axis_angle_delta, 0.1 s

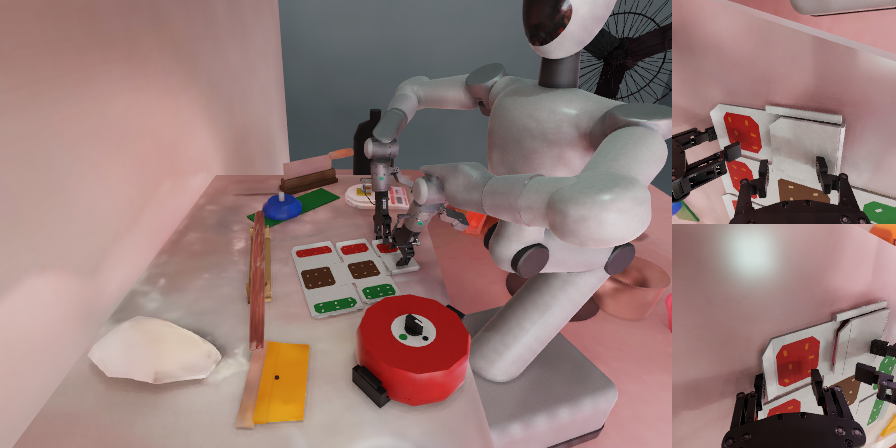R 343 -151 26, 10 40 -91, 3 91 41, 48. L 346 -44 40, 8 -41 -91, 4 91 -41, 49. Camera 762 745 646, -25 -82 -51, -95 30 -1

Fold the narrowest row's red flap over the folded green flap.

right position: 0.0 0.5 0.1; rotation: 0.71 0.51 -0.49 0.3; gripper: 4.8
left position: -0.2 0.1 -0.5; rotation: 0.56 0.82 -0.10 0.5; gripper: 4.8
